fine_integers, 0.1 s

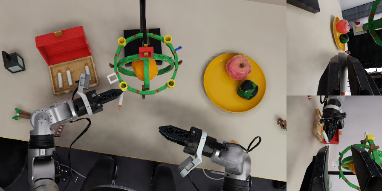R 221 -52 140, 16 98 -12, 11 10 99, 29. L 311 85 88, 57 -80 -17, -14 -30 95, 10. Camera 136 -17 828, 23 5 -97, 19 -98 0
22085,-5215,13964,2980,22974,20570,2905,31142,8515,8802,17639,2945,6583,1001

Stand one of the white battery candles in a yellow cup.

22305,-4519,13399,671,22313,19397,2842,29326,5406,10702,15574,2615,6080,0
